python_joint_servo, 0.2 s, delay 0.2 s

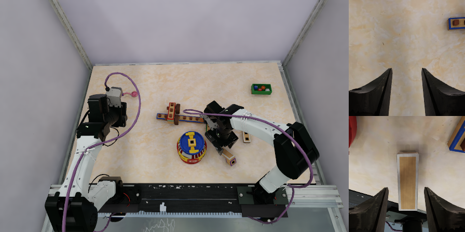R joints 37 92 60 -57 0 4, 191 -160 59, 0 2 -100, 55 -84 -1, 53. L joints -1 58 49 -31 6 6, 295 289 175, 75 -12 -65, -16 -99 0, 42. Camera -157 25 959, 50 4 -87, 1 -100 -4
right.servo_j([0.649, 1.610, 1.052, -0.989, 0.008, 0.065])
right.gripper.move(0.053)
left.servo_j([-0.016, 1.008, 0.854, -0.546, 0.110, 0.109])
left.gripper.move(0.042)

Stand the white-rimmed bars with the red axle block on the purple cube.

right.servo_j([0.652, 1.622, 1.064, -1.010, 0.018, 0.061])
left.gripper.move(0.043)
